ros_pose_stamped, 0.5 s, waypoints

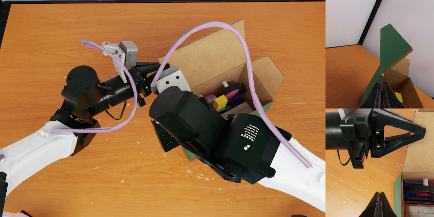R 238 -2 268, 60 37 -71, 48 -87 -5, 0. L 350 2 247, 47 -88 0, -78 -42 46, 2. Camera -7 -6 850, 40 2 -92, 0 -100 -2
right_pose: {position: {x: 0.2382, y: -0.0024, z: 0.2681}, orientation: {x: -0.898, y: -0.222, z: -0.361, w: 0.116}}
right_gripper: {position: 0.0000}
left_pose: {position: {x: 0.3496, y: 0.0025, z: 0.2474}, orientation: {x: 0.676, y: -0.209, z: 0.504, w: 0.495}}
left_gripper: {position: 0.0024}

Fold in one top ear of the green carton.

right_pose: {position: {x: 0.2318, y: -0.0149, z: 0.2547}, orientation: {x: -0.911, y: -0.230, z: -0.332, w: 0.084}}
left_pose: {position: {x: 0.3477, y: 0.0003, z: 0.2479}, orientation: {x: 0.675, y: -0.212, z: 0.503, w: 0.497}}
left_gripper: {position: 0.0000}
